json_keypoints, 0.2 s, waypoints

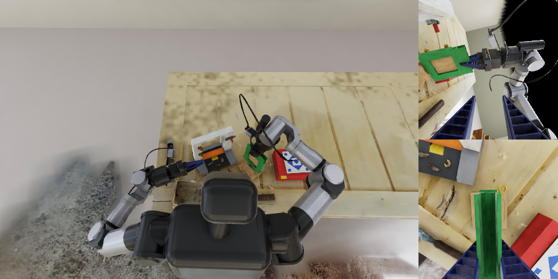R 428 -200 191, 18 14 -97, 62 -78 1, 24. L 339 77 275, 39 -92 11, -22 3 98, 39. Camera -134 11 1269, 51 3 -86, 2 -100 -2
{"right": {"points": [406.8, -216.4, 308.2, 414.4, -182.9, 191.1, 441.8, -217.4, 191.3]}, "left": {"points": [292.9, 186.5, 261.4, 333.0, 77.5, 303.3, 345.7, 75.9, 246.2]}}

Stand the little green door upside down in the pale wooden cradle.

{"right": {"points": [407.2, -216.4, 287.3, 422.3, -192.8, 170.2, 434.7, -208.5, 170.4]}, "left": {"points": [293.0, 186.6, 261.2, 332.8, 77.5, 303.7, 345.7, 75.8, 245.6]}}
